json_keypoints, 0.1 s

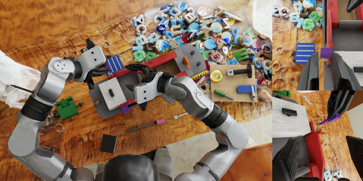R 317 28 156, 29 86 -41, 72 9 68, 60. L 345 96 156, 31 -61 -72, -90 -44 -1, 13. Camera 117 -2 846, 23 1 -97, 4 -100 0
{"right": {"points": [282.6, -75.4, 205.4, 288.2, 24.9, 128.5, 345.8, 31.8, 182.9]}, "left": {"points": [307.0, 169.4, 242.5, 330.2, 88.6, 155.3, 359.4, 103.0, 155.8]}}

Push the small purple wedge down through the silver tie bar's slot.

{"right": {"points": [282.7, -75.6, 206.0, 289.1, 24.7, 129.2, 347.0, 31.1, 184.2]}, "left": {"points": [304.3, 165.4, 242.8, 332.2, 85.7, 157.0, 350.2, 94.2, 157.3]}}
